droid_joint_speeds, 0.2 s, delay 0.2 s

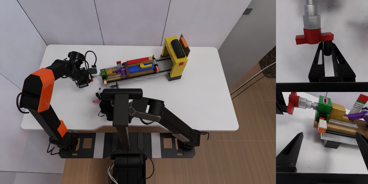R joints 75 135 -65 -57 -63 -5, 278 109 75, 97 19 -14, 22 -94 26, 96. L joints -16 99 -67 35 -6 62, 317 228 68, 28 -18 -94, -94 -24 -23, 14. Camera -178 -37 896, 46 -2 -89, -1 -100 2

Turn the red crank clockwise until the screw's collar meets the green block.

[0.00, 0.00, 0.00, 0.00, 0.00, 0.00, 0.00, 0.03, 0.03, 0.00, -0.02, -0.01, 0.03, 0.91]
